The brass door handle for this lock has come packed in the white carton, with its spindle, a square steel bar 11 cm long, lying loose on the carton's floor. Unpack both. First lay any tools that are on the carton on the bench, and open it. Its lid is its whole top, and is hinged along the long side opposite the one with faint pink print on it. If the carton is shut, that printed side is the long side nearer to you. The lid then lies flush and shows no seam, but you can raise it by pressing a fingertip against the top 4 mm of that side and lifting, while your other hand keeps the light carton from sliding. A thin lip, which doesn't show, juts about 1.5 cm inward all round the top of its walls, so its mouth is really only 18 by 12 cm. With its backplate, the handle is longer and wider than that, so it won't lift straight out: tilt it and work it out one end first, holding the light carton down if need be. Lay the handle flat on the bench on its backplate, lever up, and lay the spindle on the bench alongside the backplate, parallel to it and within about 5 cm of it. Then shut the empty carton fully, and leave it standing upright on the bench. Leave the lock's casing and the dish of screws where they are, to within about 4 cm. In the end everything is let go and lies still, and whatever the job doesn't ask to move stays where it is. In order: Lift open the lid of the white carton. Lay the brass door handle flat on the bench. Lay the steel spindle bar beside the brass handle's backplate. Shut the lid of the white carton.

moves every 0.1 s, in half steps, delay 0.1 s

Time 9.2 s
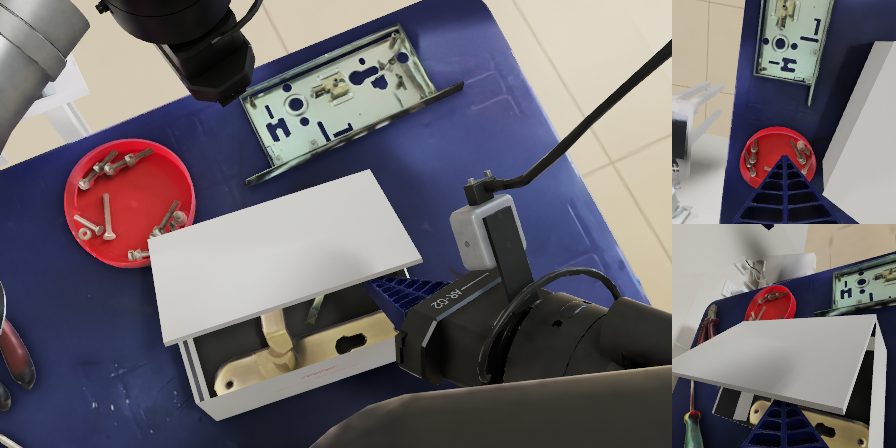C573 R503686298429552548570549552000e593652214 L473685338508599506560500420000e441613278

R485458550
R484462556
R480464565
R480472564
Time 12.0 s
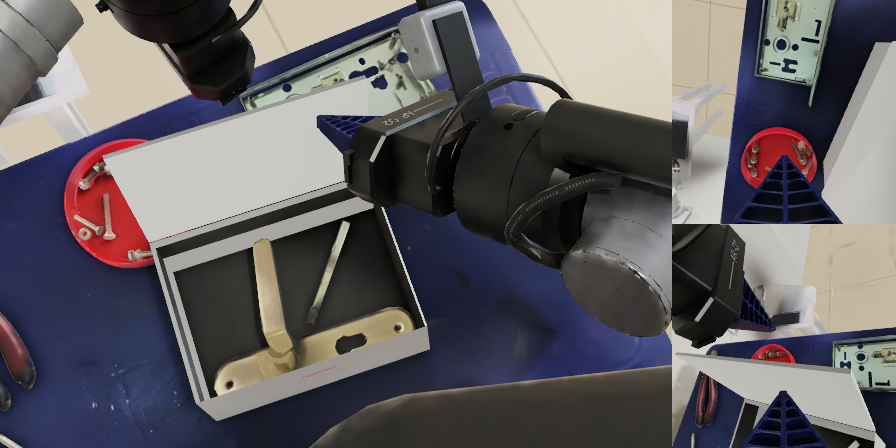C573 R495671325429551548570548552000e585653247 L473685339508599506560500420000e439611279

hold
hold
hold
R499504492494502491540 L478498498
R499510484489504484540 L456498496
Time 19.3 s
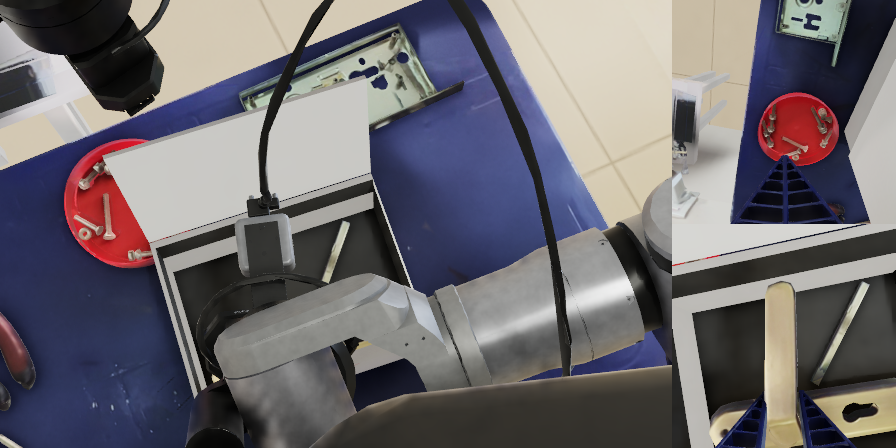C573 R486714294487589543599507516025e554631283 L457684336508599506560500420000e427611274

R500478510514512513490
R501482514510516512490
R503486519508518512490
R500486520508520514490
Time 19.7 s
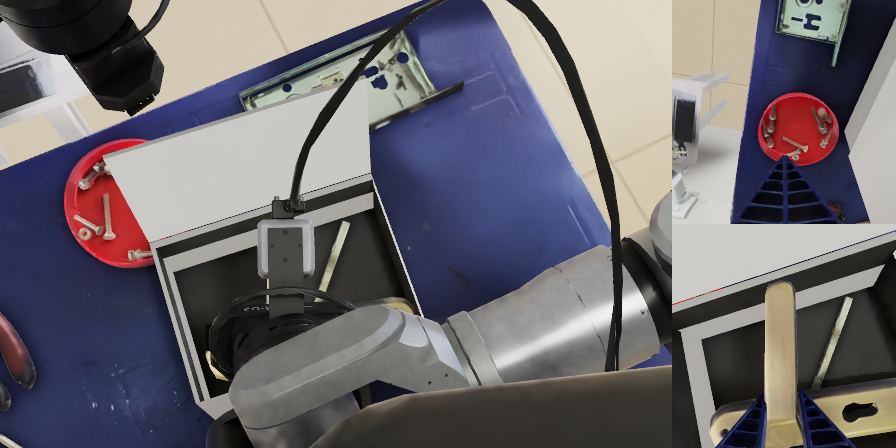C573 R486710297485583553599514506025e556632282 L457684336508599506560500420000e427611274

R504486523506520513490
R506486523504520513490
R504482525504520513490
R503478527503520515490
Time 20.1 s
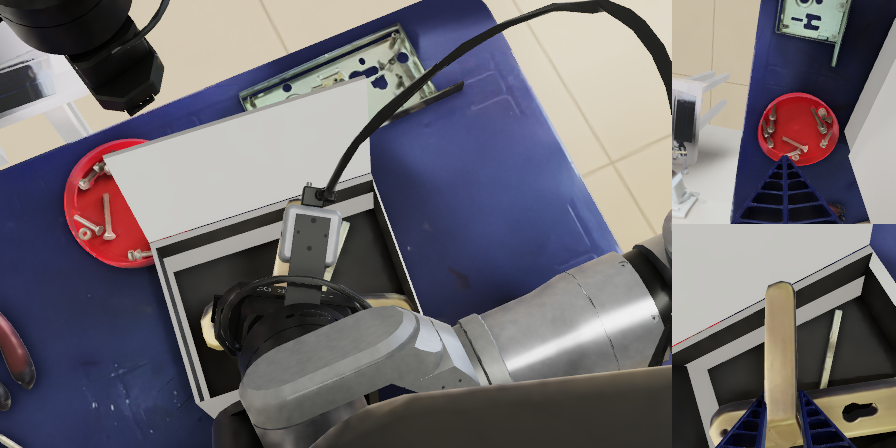C573 R487707301486580558597522492025e558633281 L457684336508599506560500420000e427611274

R499470526503520515490e506490509
R497464526503520515490e502486511
R477436526503520517490
R465414526503522517490
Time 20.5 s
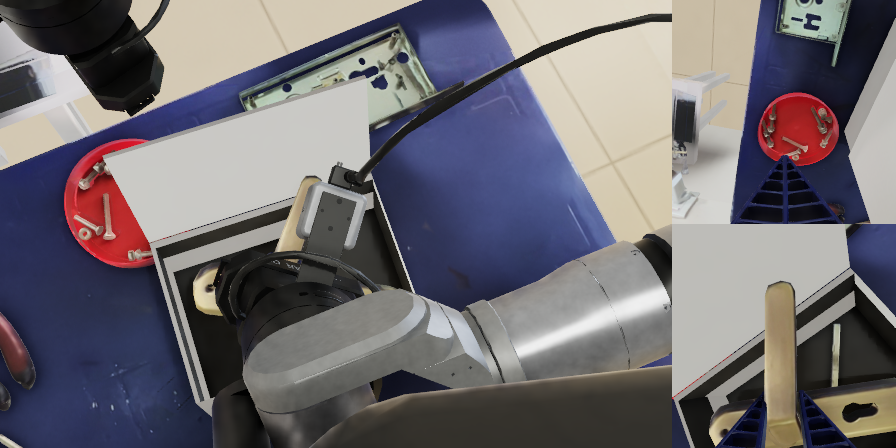C573 R487701306488578561592532478025e558632282 L457684336508599506560500420000e427611274

R457404523503518515490
R464410518502512511490
R479446513501506506490e480466519
R489478504e491476515
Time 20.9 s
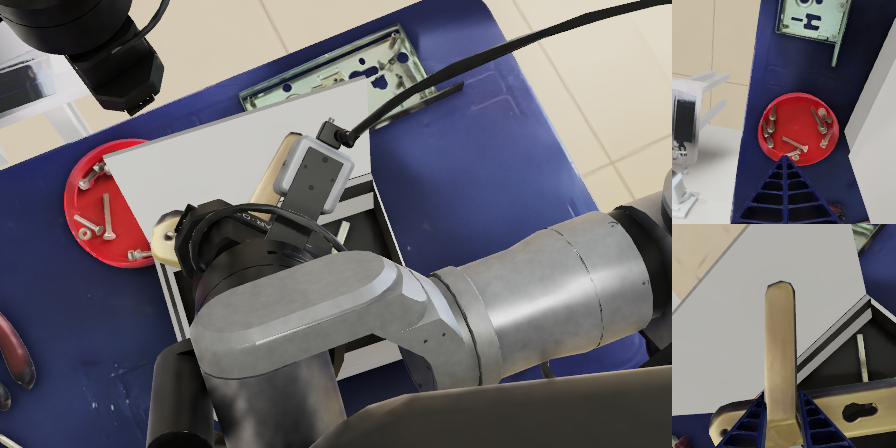C573 R481685310489576564586539468025e553628284 L457684336508599506560500420000e427611274

R500496502
R500496502
R497496504
R497498504
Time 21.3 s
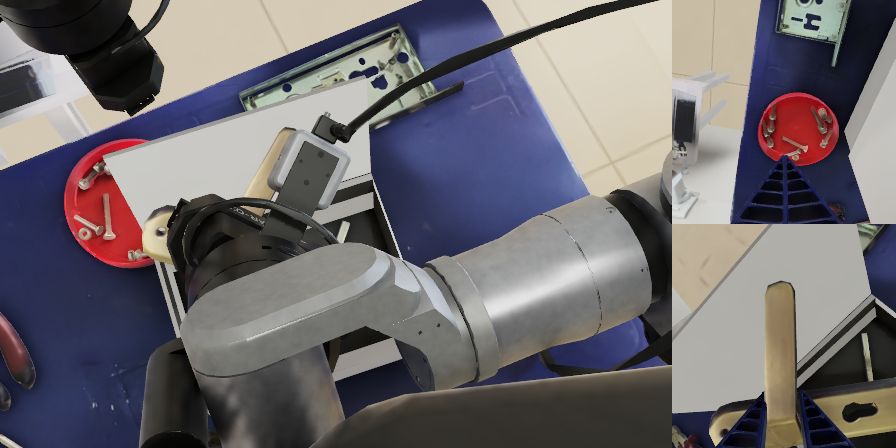C573 R481684310489576564586540468025e552626286 L457684336508599506560500420000e427611274

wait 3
R525504507494502499490
R550510513489504496490
R567516514487506494490
R561516511487504496490e551474519
R563516511487504496490e553468520
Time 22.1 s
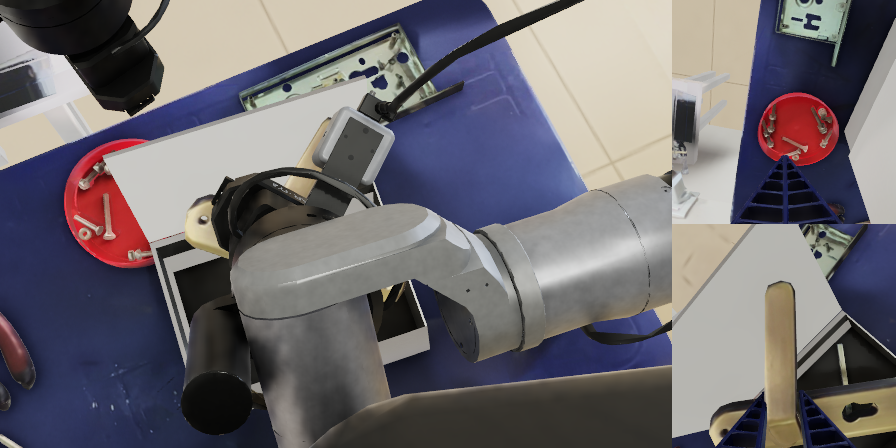C573 R491686312493581558586535463025e561624288 L457684336508599506560500420000e427611274

R564512518489504494490
R565514512487502494490
R565514512487504496490
R565516512487504496490
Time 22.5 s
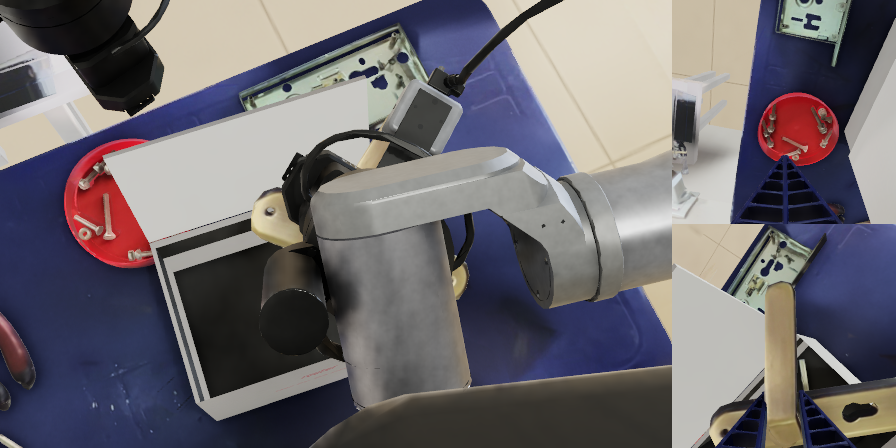C573 R504689315498586551586527458025e571619290 L457684336508599506560500420000e427611274

R563516511487504496490e548476503
R563516511485506495490e544474502
R564514516487504494490
R564520516487506494490
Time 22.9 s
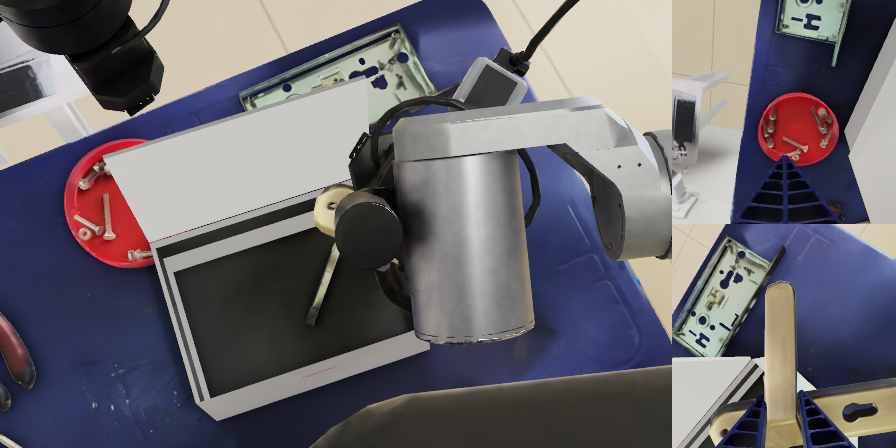C573 R517692318502591542586520453025e581616290 L457684336508599506560500420000e427611274

R565526514485506495490
R559534511485506495490
R557540512487506496490
R550550507485506495490
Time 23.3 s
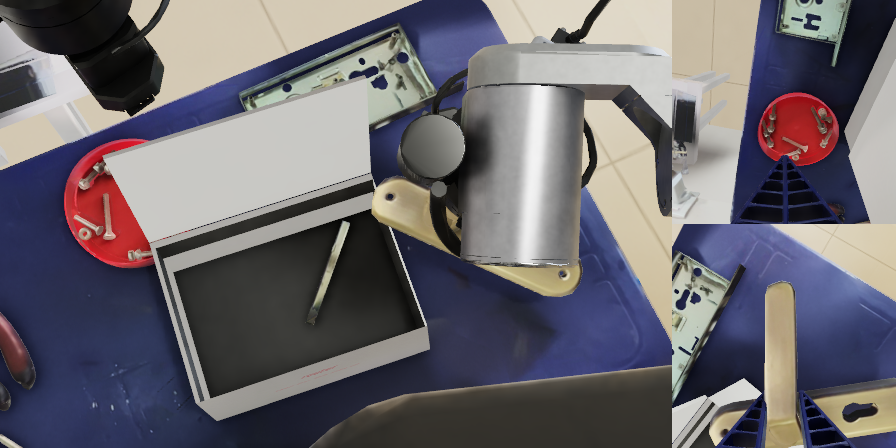C573 R529697321506594533585512448025e588614288 L457684336508599506560500420000e427611274

R549554509485506495490
R544558506485506495490
R542560504485506495490
R530562501489504496490
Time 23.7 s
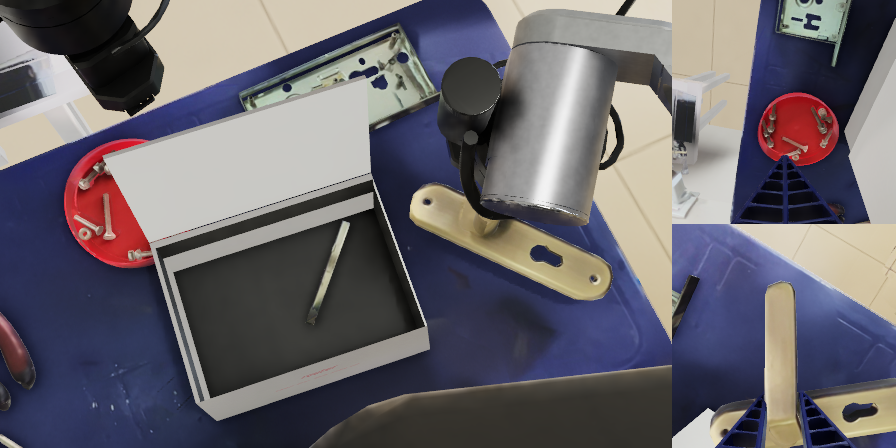C573 R538708323510597523583504445025e589617287 L457684336508599506560500420000e427611274

R522562500492504497490
R509552496
R507540497
R501522496
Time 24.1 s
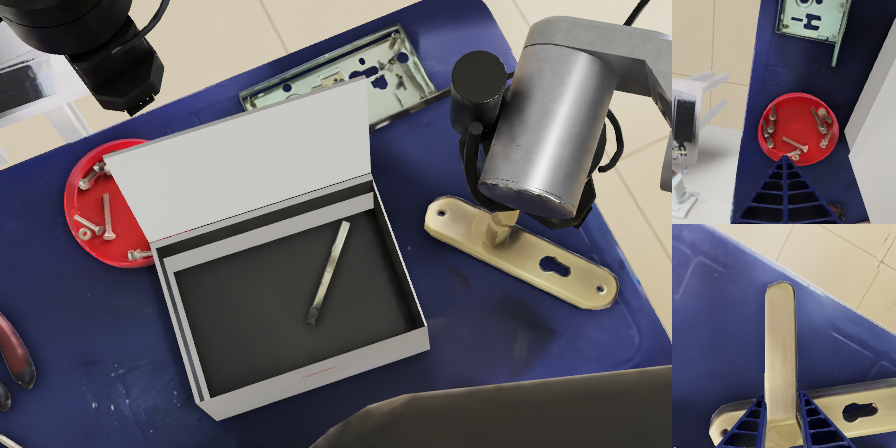C573 R542719323512598518582500443025e587621286 L457684336508599506560500420000e427611274

R503508496
R501502496498500500521
R499502496498500500521
R498502498500500500518
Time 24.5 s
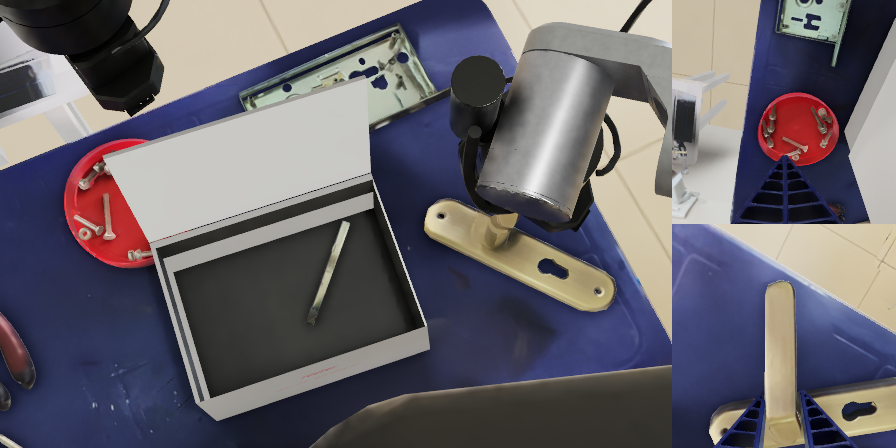C573 R542720323513598518582500443034e586622285 L457684336508599506560500420000e427611274

R499502496
R501502496
R503502496
hold
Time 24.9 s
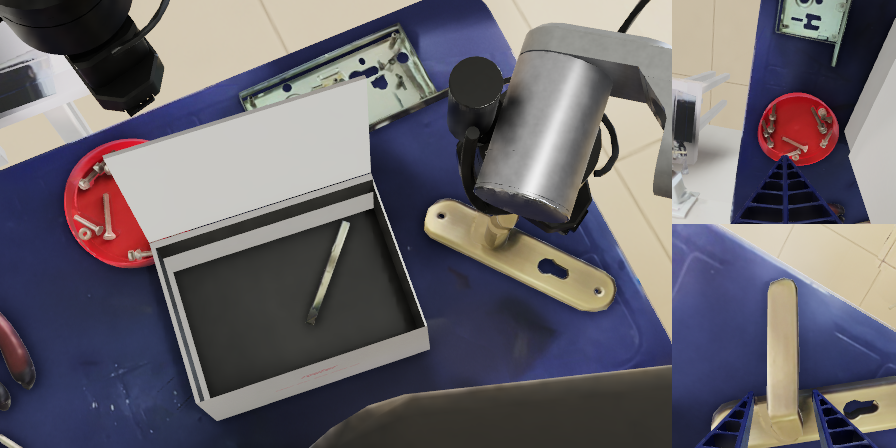C573 R542720323512598518582500443044e586622285 L457684336508599506560500420000e427611274

R500480498
R497458495
R492444499
R492440499
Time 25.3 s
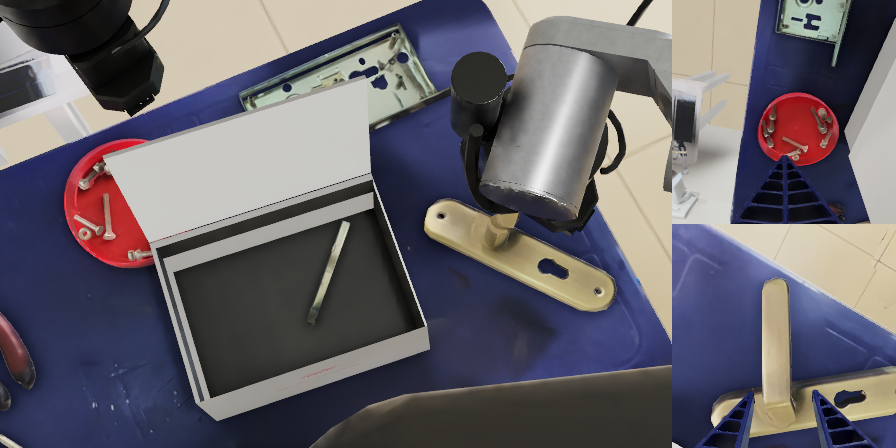C573 R542717322513598518582499443044e588620286 L457684336508599506560500420000e427611274

R496462499
R496486501
hold
hold
